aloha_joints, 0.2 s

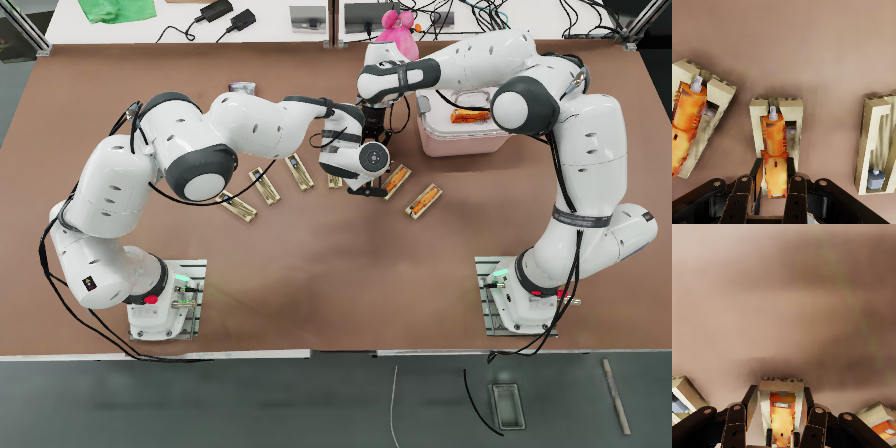R joints 23 47 16 -88 6 114 40, 446 -107 22, -45 6 -89, -13 -99 0, 45. L joints -59 44 -4 -95 50 147 84, 382 -101 33, 45 -7 -89, 14 99 -1, 24. Camera -233 21 1052, 38 -1 -93, -2 -100 0
[-1.027, 0.770, -0.078, -1.665, 0.865, 2.569, 1.474, 0.28, 0.393, 0.817, 0.287, -1.536, 0.109, 1.993, 0.696, 0.54]

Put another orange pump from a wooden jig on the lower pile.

[-1.019, 0.744, -0.093, -1.667, 0.845, 2.539, 1.504, 0.00, 0.394, 0.817, 0.286, -1.537, 0.108, 1.994, 0.693, 0.05]
